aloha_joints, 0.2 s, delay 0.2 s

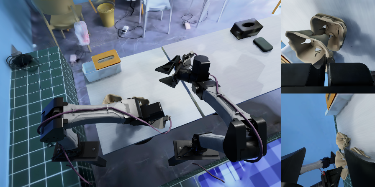R joints 9 72 45 3 -43 65, 312 -116 237, 55 78 -29, -3 -33 -94, 86. L joints -77 97 76 -53 -21 30, 149 -2 132, 41 -17 -90, -88 20 -43, 1. Camera -142 -7 858, 49 -2 -87, -1 -100 1
[-1.349, 1.694, 1.334, -0.931, -0.364, 0.516, 0.02, 0.163, 1.254, 0.790, 0.056, -0.749, 1.127, 0.99]

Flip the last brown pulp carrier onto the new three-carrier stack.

[-1.352, 1.709, 1.334, -0.926, -0.375, 0.505, 0.00, 0.163, 1.254, 0.790, 0.056, -0.749, 1.128, 1.00]
